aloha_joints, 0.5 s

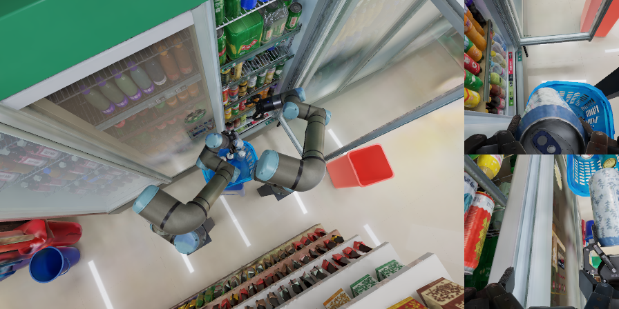R joints 41 -95 124 -85 -38 -133, 451 -305 1160, 36 78 -52, -92 39 -5, 77. L joints 28 -73 118 -156 -100 -147, 357 -167 1033, 1 -39 -92, -99 10 -6, 66. Camera 49 18 2397, 18 -10 -98, -50 -87 0
[0.487, -1.267, 2.052, -2.728, -1.737, -2.560, 0.76, 0.715, -1.667, 2.168, -1.492, -0.672, -2.326, 0.88]

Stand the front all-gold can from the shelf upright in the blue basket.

[0.487, -1.267, 2.052, -2.728, -1.737, -2.560, 0.29, 0.732, -1.634, 2.037, -1.631, -0.429, -1.964, 0.88]
